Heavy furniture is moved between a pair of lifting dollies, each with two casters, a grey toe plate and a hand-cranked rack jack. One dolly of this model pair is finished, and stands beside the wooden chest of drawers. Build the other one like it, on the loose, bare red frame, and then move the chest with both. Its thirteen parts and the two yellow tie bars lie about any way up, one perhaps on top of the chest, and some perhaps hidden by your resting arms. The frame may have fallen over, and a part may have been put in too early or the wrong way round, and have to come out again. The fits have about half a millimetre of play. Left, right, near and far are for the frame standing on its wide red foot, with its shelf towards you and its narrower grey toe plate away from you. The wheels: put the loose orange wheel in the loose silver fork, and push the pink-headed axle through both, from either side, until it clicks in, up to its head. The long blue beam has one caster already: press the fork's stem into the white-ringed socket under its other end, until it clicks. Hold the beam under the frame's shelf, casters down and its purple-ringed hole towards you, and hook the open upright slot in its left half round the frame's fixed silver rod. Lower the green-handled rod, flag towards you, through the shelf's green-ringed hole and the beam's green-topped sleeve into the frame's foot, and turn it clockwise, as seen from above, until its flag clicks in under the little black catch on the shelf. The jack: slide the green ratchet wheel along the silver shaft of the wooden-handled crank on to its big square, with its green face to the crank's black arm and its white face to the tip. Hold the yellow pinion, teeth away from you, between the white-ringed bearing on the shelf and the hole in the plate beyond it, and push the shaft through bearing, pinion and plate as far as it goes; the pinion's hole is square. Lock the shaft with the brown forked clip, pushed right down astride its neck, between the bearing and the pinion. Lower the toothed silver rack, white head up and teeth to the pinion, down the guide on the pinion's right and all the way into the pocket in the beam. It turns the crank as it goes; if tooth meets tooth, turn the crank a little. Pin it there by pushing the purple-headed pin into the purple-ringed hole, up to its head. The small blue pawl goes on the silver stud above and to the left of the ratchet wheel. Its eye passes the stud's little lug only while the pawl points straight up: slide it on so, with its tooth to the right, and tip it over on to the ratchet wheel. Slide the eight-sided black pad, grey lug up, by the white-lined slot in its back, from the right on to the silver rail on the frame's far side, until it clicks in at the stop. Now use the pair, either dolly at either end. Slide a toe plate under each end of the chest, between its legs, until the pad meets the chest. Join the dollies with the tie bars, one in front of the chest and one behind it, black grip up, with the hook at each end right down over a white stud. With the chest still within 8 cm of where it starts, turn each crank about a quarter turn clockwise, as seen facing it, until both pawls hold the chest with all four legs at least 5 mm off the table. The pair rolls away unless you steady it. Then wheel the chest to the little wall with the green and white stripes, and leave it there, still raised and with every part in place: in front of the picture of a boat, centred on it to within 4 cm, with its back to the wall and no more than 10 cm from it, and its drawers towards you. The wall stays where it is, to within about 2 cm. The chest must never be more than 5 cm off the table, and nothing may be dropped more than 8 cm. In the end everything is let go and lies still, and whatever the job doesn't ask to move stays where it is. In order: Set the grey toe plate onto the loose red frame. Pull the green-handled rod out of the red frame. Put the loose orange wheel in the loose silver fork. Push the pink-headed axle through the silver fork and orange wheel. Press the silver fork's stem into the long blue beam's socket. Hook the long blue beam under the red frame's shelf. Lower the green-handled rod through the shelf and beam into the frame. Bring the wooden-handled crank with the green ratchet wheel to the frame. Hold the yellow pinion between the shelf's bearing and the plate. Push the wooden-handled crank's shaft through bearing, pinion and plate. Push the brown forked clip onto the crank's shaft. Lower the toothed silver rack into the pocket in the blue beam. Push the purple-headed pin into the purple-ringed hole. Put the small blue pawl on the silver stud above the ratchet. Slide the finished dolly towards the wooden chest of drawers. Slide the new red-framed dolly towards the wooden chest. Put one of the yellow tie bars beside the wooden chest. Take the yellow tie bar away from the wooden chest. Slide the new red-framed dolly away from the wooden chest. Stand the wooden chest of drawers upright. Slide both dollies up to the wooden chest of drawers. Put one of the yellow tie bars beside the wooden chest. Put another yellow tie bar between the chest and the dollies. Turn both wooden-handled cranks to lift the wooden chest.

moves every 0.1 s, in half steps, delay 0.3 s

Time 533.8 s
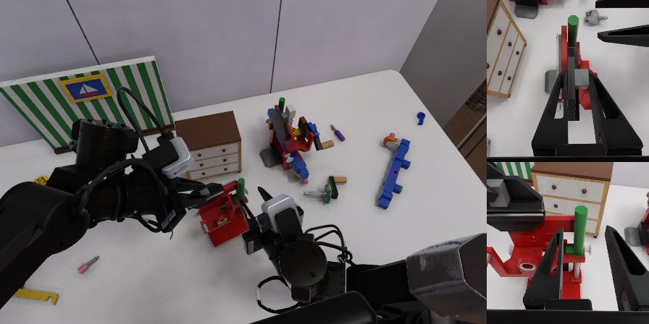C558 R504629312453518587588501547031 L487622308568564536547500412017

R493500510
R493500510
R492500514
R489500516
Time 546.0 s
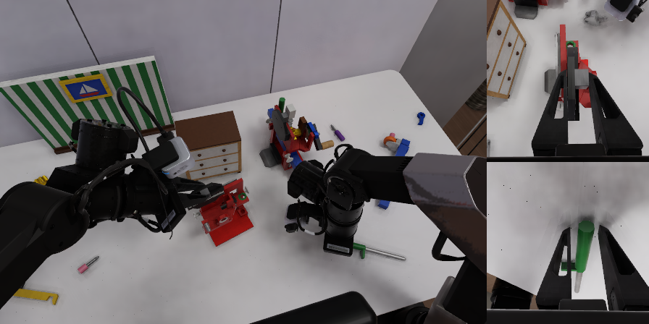C558 R552667301517598495524501597024 L487622308568564536547499412017

hold
R494484500 L502488499
R490466499 L505476497
R489456501505492504511 L530466503499504496490
R491456503511484505511 L558462509500510492490
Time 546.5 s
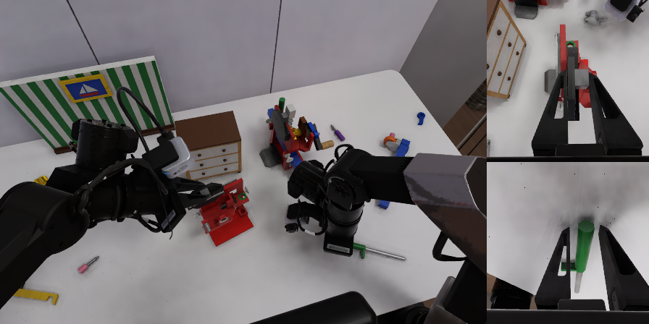C558 R552667300517598495524501597024 L487622307568565536547499412017

R494460500511482505506 L563470512500510492490
R494468498512480508500 L563484521498506493490
R495478496513476506500 L566486530500502494490
R495482494513474506500 L568486533502500494490
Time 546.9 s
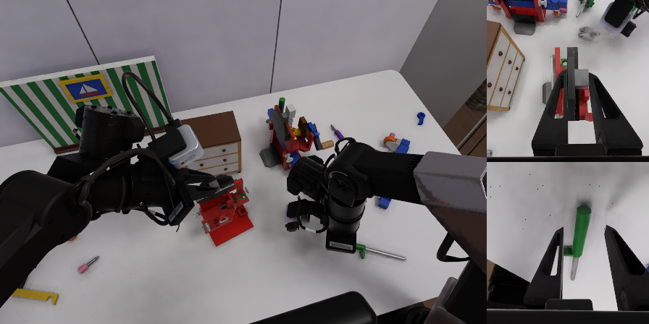C558 R552661301518598499517498598035 L494614308571561534544498410017

R492486493512472503500 L558506544501496498490
R490486493512472503500 L551520555502492501490
R488488492510474503500 L546530557501490502490
R487490494508474502500 L532550547498496506490
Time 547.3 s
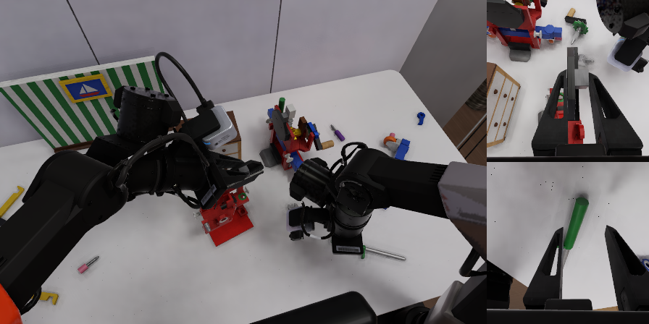C558 R552658301515598509501491600035 L506611314574558535545497411017

R485492495508474502500 L520564539498500508490
R485492495508474502500 L511574539497500510490
R479492492508468500500 L496566522498502508490
R474492490511462499500 L479558506498504506490
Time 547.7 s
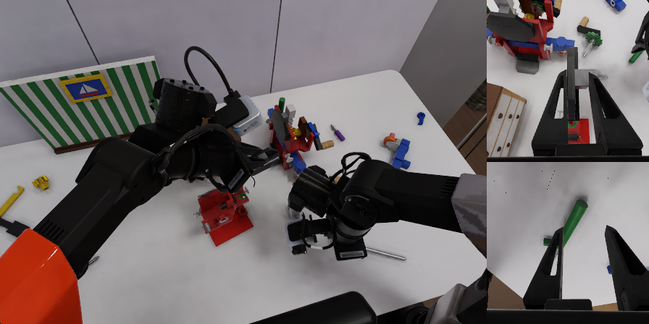C558 R549657301513598517483486597035 L512619323570561537548498412017

R467494490509460498500 L480534498
R467496490507460498500 L490506499
R463496491507460498500 L500492500
R459496490509460498500 L500492500
